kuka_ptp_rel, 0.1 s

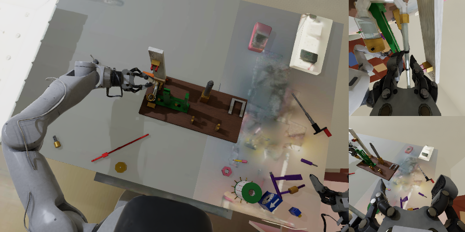R joints -92 -51 155 -122 0 -28 79, 353 -448 320, 89 37 -26, 38 -92 2, 121. L joints -8 -44 35 -62 -133 36 -60, 535 176 166, 22 -96 -17, 94 16 31, 13. Camera 242 4 1031, 21 6 -98, 26 -97 0

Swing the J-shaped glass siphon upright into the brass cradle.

L: PTP_REL {A1 0.69, A2 -2.01, A3 0.09, A4 3.38, A5 -1.03, A6 3.38, A7 -0.37}
L: GRIP(0.0)
